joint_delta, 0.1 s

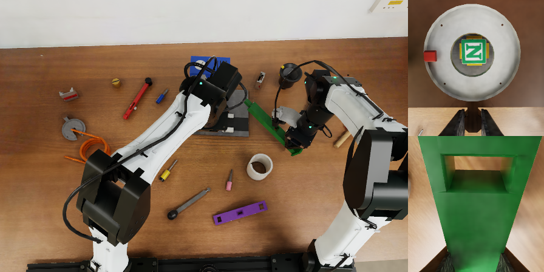R joints -5 115 82 -65 -11 -58, 336 -244 52, -14 18 -97, 77 -59 -23, 30. L joints -36 119 101 -60 -7 -30, 379 6 115, 24 -2 -97, -8 -100 0, 16. Camera 70 30 787, 37 -2 -93, -3 -100 1

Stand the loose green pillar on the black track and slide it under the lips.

R498454512502363417470 L500500500500500500484
